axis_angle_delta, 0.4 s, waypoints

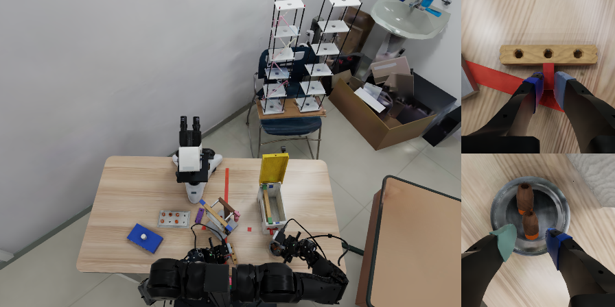R 197 -249 40, 21 35 -91, 86 -51 0, 29. L 164 -12 14, 22 -63 -74, -94 -33 0, 10. Camera -104 -26 1325, 52 1 -85, 3 -100 1

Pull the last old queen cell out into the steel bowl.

right position: 0.0 0.2 0.6; rotation: 1.00 0.04 0.04 0.6; gripper: 3.0
left position: 0.0 0.1 0.7; rotation: 0.99 -0.04 0.14 0.4; gripper: 0.0
